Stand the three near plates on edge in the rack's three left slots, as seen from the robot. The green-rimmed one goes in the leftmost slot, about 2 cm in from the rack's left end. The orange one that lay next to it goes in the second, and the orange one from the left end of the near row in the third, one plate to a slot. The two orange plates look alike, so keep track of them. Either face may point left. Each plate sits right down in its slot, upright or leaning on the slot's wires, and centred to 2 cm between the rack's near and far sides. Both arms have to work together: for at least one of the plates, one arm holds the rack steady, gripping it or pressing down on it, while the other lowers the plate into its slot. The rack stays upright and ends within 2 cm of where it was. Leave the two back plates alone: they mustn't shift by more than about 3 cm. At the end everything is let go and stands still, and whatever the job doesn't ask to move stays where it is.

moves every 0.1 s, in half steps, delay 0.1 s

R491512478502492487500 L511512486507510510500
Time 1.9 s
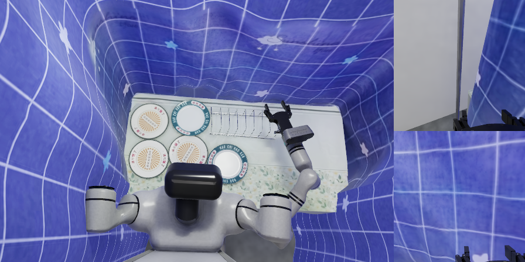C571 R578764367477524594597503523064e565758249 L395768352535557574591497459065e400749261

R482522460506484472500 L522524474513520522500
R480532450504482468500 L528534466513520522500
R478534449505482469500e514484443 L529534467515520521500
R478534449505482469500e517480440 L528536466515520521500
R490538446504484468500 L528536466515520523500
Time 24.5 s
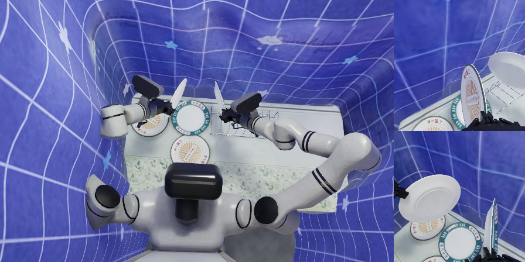C571 R526756358457573553584511553003e595662291 L478745360536579549584495446003e398696314

R485492507486516505498 L538468498496484499498
R489496504488514503498 L535472496496486499498
R491498506486518505498e495508514 L531476495493480500498
R486496505486518505498e500514517 L540470497497484498498e566478521
R497504500490512503498 L524482498498490499498e541492512
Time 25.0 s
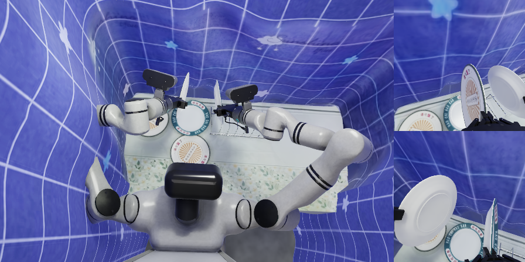C571 R522754360462577550591522535003e590660294 L487737360528582550593490465003e415686323

R500506500492510501498 L520486497498490499498
R496502502493510502498 L518486499497488498498
R492500501493508502498e508522513 L520488497497492498498
R492500501494506501498e513528512 L515490496497494500498
R501508498493508500498 L512492497497494500498
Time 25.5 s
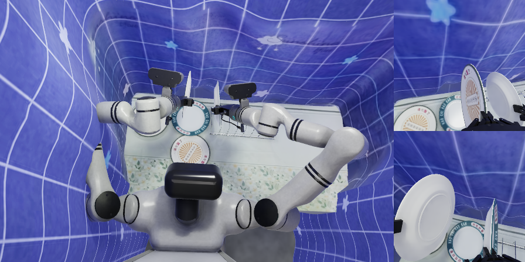C571 R520754360464580548593526526003e590663297 L491733359524583550596488474003e423683325

R501506498494506501498 L514492498498494499498
R496500502496504502498 L511494498500494500498
R495498504496504502498e504514508 L513494499500494500498
R496498502496504502498e504516508 L510494500498494499498
L507496500
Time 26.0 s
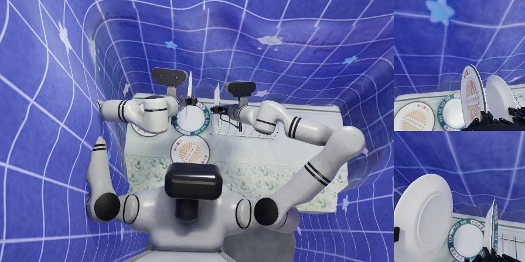C571 R520755359465582546594528520003e591666299 L494732359521584550597487480003e428681326

R502504501
hold
hold
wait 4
R500526493501498498498
R502554487
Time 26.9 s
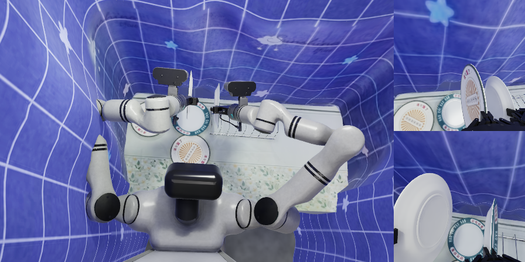C571 R520756360466582546594528519003e591668300 L494731359521584550597487481003e429681326

R502574484
R500574493
R499554494e510558520
R500556493e513564517
R502566497
